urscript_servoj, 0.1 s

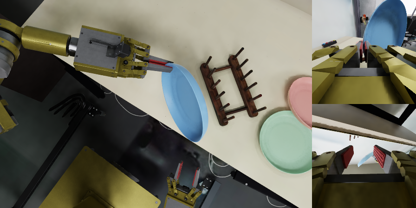R joints -109 71 -147 99 35 57 -64, 457 -198 -10, 83 35 44, -23 93 -30, 49. L joints -132 -92 121 -102 -47 61 13, 617 11 220, 44 -87 -21, -89 -45 0, 4. Torso joints 27. Camera 444 -81 717, 17 12 -98, 57 -82 0
servoj([-1.8998, 1.2337, -2.5602, 1.7216, 0.6094, 0.9960, -1.1088]) # right
rq_move(106) # right
servoj([-2.2996, -1.6027, 2.1128, -1.7861, -0.8194, 1.0566, 0.2286]) # left
rq_move(244) # left
set_torso([0.027])

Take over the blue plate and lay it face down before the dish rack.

servoj([-1.8528, 1.3204, -2.6343, 1.6598, 0.5974, 1.1323, -0.8862]) # right
rq_move(111) # right
servoj([-2.3109, -1.6387, 2.1597, -1.7502, -0.8457, 0.9896, 0.3866]) # left
rq_move(255) # left
